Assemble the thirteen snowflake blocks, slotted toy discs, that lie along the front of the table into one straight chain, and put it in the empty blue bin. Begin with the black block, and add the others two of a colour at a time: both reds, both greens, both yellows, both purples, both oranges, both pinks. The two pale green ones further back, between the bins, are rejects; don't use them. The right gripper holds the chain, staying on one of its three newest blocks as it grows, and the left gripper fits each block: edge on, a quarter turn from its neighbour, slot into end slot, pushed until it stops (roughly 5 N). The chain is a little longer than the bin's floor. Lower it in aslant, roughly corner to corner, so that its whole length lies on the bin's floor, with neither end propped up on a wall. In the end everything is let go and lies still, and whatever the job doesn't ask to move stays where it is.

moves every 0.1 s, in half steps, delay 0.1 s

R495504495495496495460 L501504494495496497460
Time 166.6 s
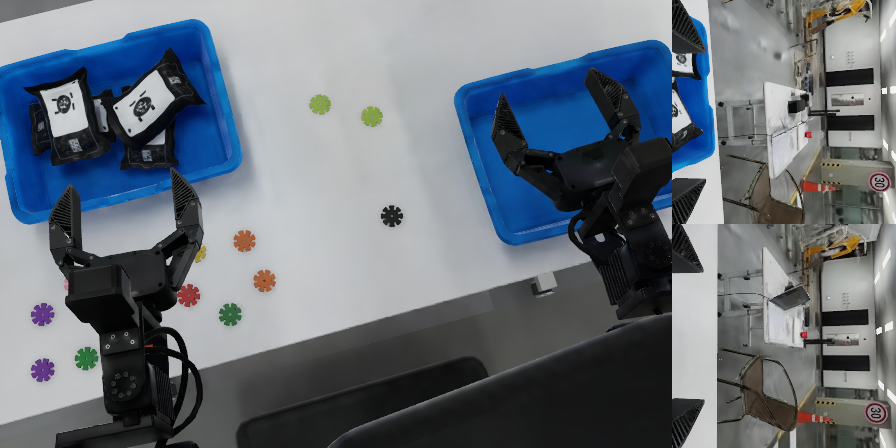C577 R557691340472519594596501528103e589650200 L441687312482522596598503518103e470650168

R488510489490492491460 L502510490490492491460
R478516480483486484460e565486502 L509516482483488486460e489492485
R471522474479482478460e584482510 L512524474476484480461e483492484
R466524469477480476477 L517524471474486481476
R465526467477482478486 L517526473476484482486
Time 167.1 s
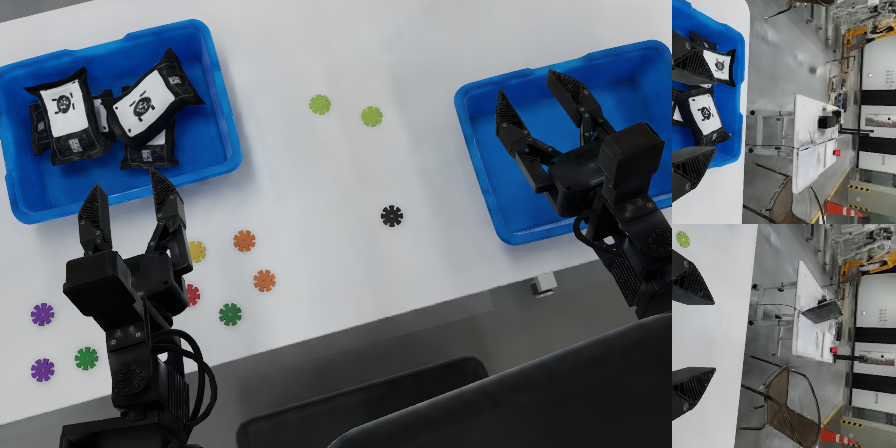C577 R553696335467539586592492539048e599647202 L442693307475542587595495530048e470649167

R467528467477482478495e559490535 L515530471476482480495e509502506
R466528469476480480500e560494548 L515532471476482480500e500506510
R466530471477478478500 L512532474476484482500
R462530472479480478500 L514534475476482480500
R463532475479480478500 L512536476478480480500e509512529
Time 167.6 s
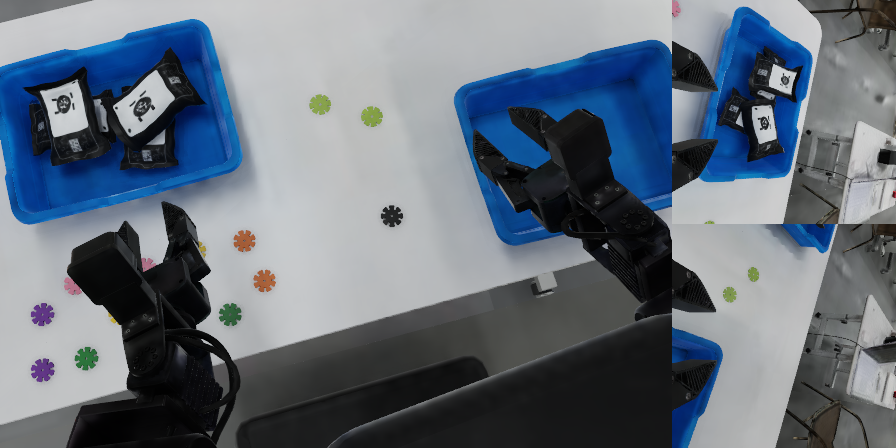C577 R545708326465567566580485557044e609647214 L447705297471568568586486550044e474651171

R462534472478480480500 L510538476478482480500e489514528
R465534475479480478500 L507544473476484482500
R464536477477480478500 L504546474473482483500
R465536481479480478500 L508548477474482481500e482518539
R465538481479480478500 L507548479476482482500e476516537
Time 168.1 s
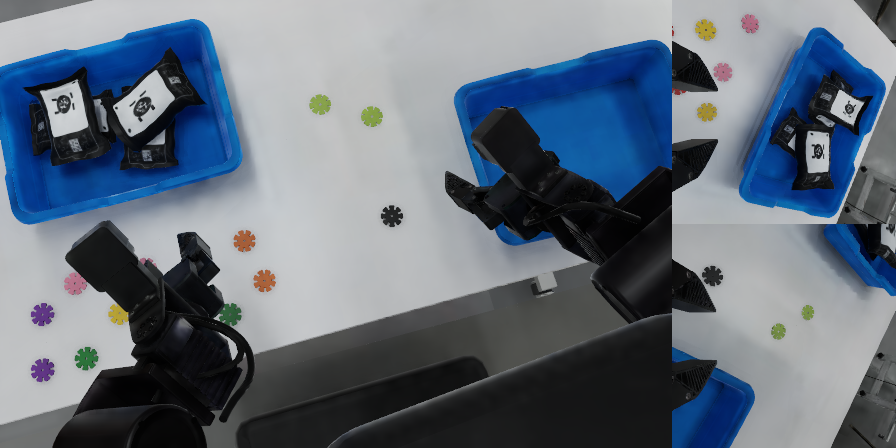C577 R539717318470584546568485572044e608651230 L450716290476585547575485565044e474654178

R468542480477480478500 L501548478475482484500
R469540484479482478500 L503550480476482482500
R472540487479482478500 L504548484476482480500e481514545
R471542485477480478500 L501550486476482480500e474512547
R475542492477480478500 L497548489476482482500
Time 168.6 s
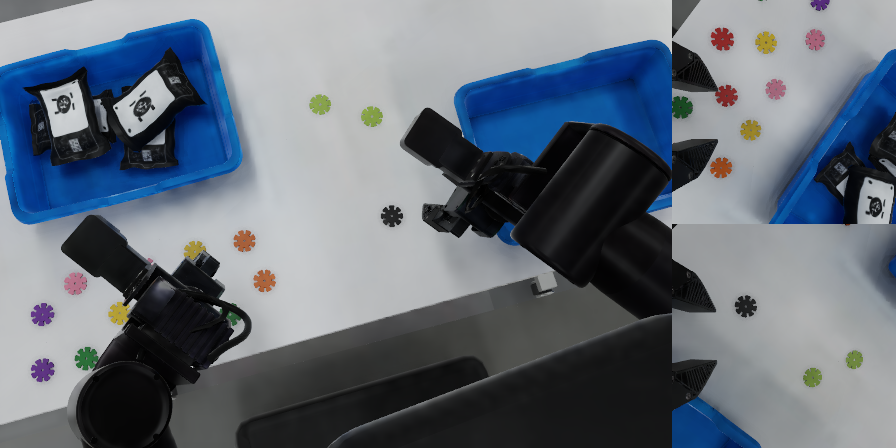C577 R532731311485597519551491586044e599651253 L452730283487597520559491580044e469657189

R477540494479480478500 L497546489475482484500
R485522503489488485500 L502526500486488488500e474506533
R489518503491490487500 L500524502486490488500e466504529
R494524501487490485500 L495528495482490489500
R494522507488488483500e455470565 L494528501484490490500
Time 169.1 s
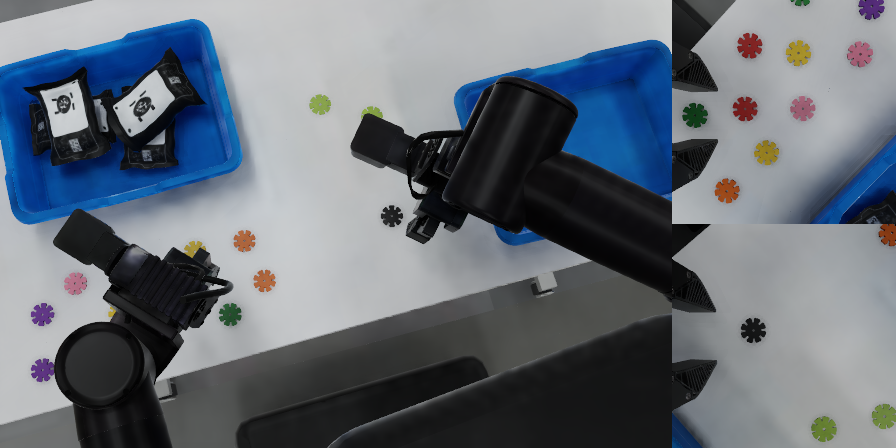C577 R529738308495600505541498591044e591648268 L452738281497600504550498586044e464659196

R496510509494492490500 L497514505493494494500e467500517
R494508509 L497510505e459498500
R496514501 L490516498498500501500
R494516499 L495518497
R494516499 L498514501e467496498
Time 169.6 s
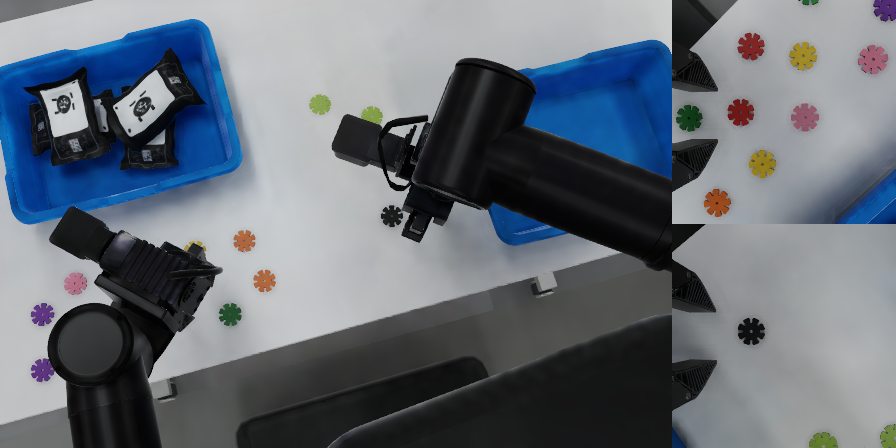C577 R528742310499600502538498592044e585645275 L452742281500600500547500588044e459659200

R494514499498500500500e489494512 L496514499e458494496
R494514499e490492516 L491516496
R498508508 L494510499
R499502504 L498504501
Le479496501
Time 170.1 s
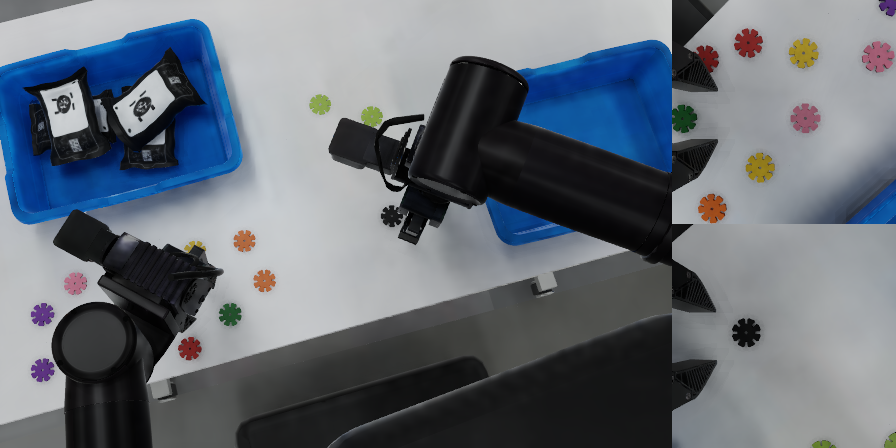C577 R528744309500600501538499592044e584645276 L451745281500600500547500588044e454658200

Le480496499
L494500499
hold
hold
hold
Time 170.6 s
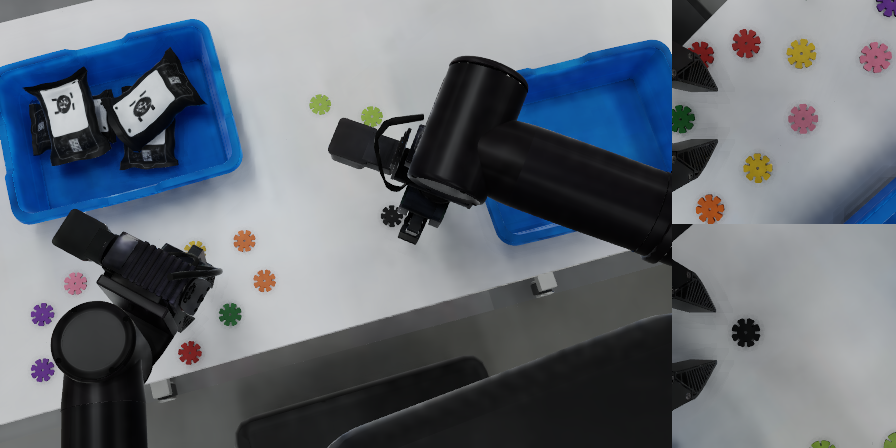C577 R527744310500600501538499592044e584645276 L451745281500600500547500588044e452658200

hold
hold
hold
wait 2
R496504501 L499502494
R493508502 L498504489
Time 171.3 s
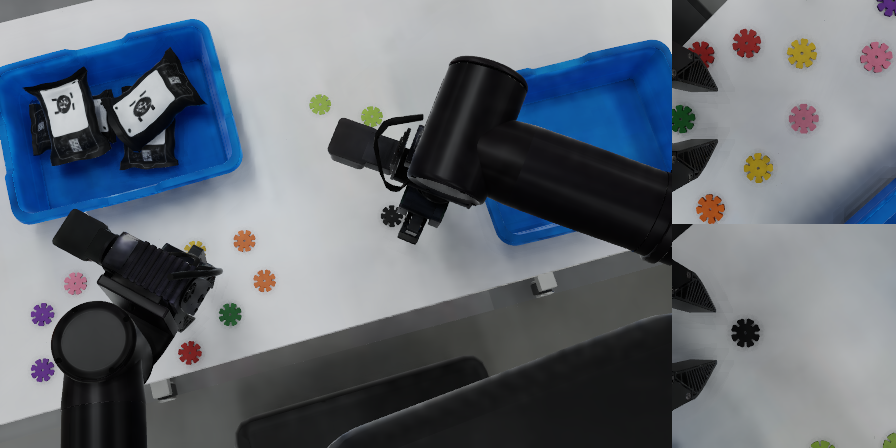C577 R527744310500600501538499592044e583645276 L451745281500600500547500588044e451657199

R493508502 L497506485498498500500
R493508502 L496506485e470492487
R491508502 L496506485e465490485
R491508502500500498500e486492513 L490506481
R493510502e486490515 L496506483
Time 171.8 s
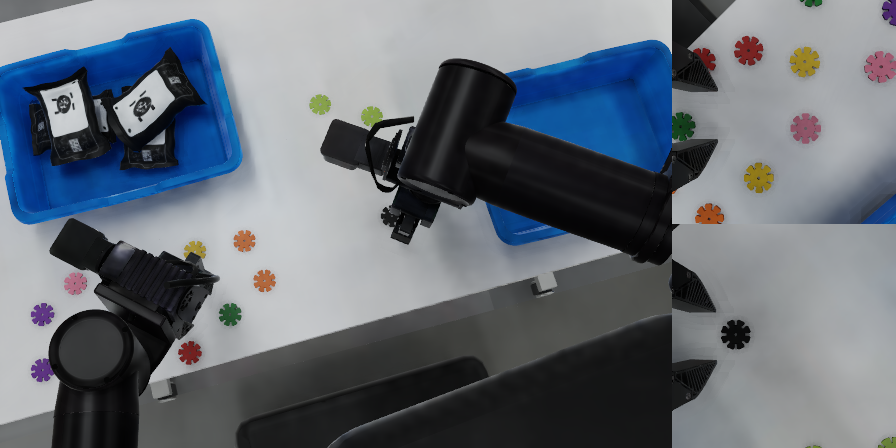C577 R524747310500600501538499592044e581644277 L450746278500600500546500589044e447656197

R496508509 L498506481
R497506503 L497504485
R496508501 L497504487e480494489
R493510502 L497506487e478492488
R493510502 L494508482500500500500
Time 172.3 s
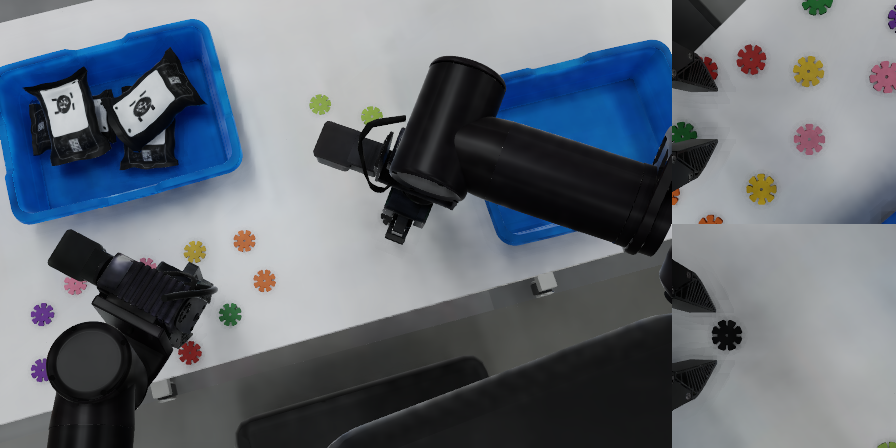C577 R523749311500600501538498592044e578643278 L449747275500600500546500589044e445656194

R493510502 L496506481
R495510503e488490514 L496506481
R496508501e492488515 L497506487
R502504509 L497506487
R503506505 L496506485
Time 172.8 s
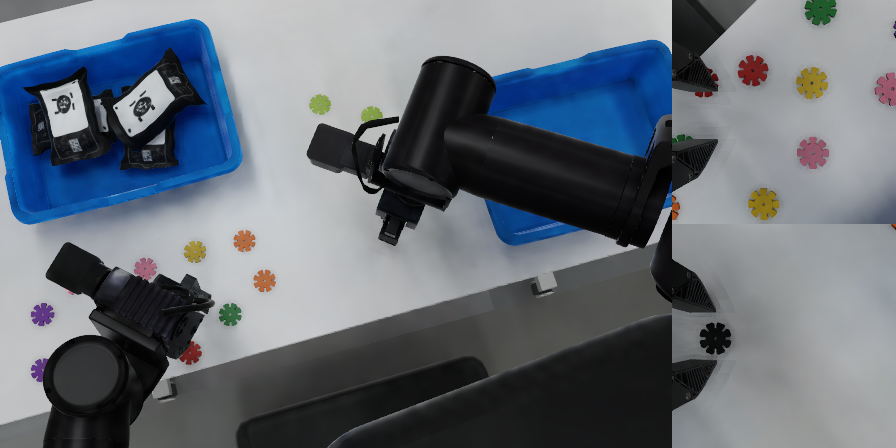C577 R522751311500600501538499592044e576642280 L449748272501600500546500589044e444655192

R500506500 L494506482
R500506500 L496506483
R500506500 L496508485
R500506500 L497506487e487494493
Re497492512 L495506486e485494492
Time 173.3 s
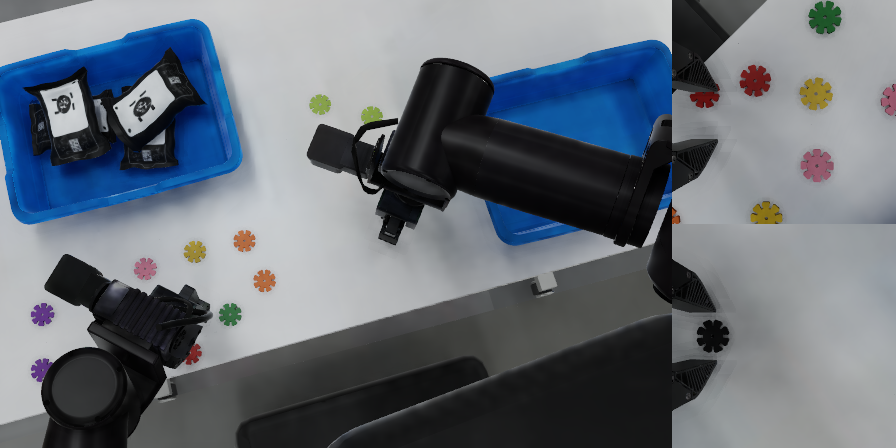C577 R521752311500600501538498592044e575642280 L448749269501600500545500589044e443654189

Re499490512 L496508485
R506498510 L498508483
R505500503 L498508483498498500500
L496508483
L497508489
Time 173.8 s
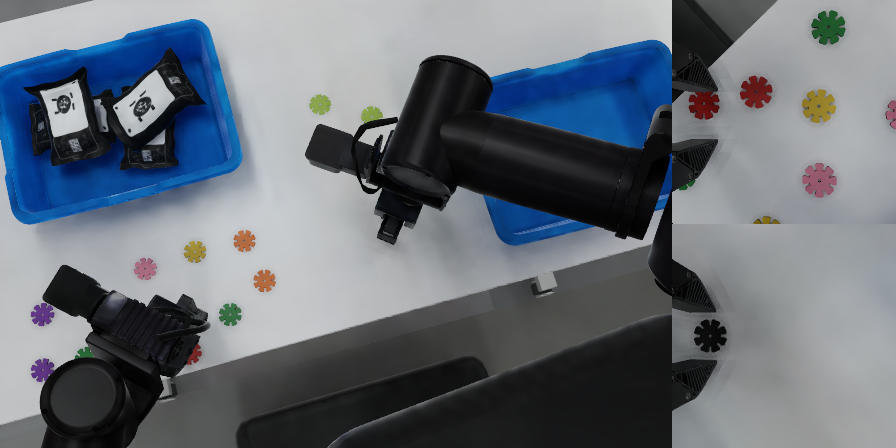C577 R521752311500600502538498593044e575641281 L448751266501600500545500589044e441653188

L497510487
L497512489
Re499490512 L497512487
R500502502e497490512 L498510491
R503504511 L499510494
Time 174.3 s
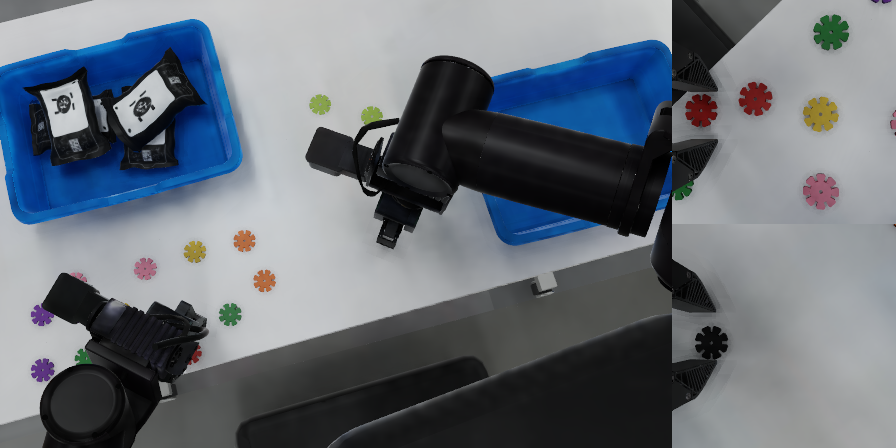C577 R522752311501600502538498593044e575640282 L447753265501600500545500589044e441653187

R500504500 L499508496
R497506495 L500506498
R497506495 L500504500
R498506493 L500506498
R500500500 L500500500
